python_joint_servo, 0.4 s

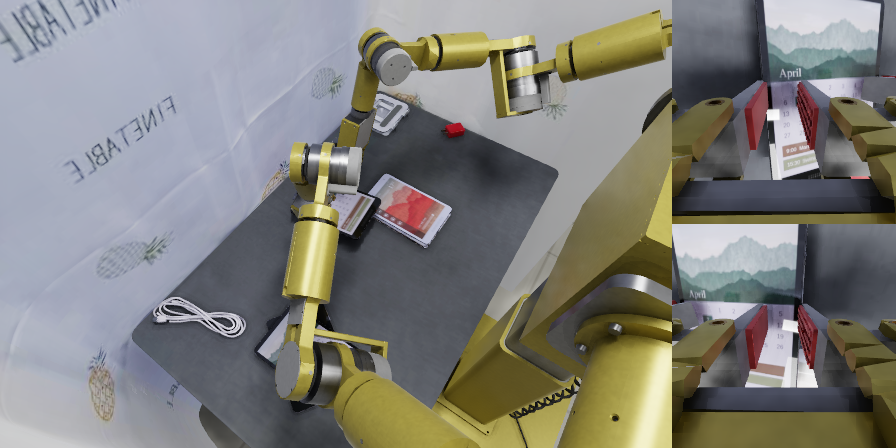R joints -38 98 -148 62 46 -87 -131, 542 -90 71, 2 24 -97, 9 -97 -24, 25. L joints -135 -101 150 -73 -34 84 -68, 530 22 70, 15 -31 -94, 7 -94 33, 24. Camera 187 444 876, 32 -44 -84, -82 -58 0
right.servo_j([-0.656, 1.711, -2.576, 1.079, 0.804, -1.514, -2.279])
right.gripper.move(0.025)
left.servo_j([-2.348, -1.761, 2.612, -1.266, -0.596, 1.461, -1.195])
left.gripper.move(0.024)

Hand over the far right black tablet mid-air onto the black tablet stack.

right.servo_j([-0.691, 1.699, -2.570, 1.183, 0.804, -1.577, -2.205])
right.gripper.move(0.030)
left.servo_j([-2.328, -1.746, 2.616, -1.343, -0.623, 1.511, -1.224])
left.gripper.move(0.022)
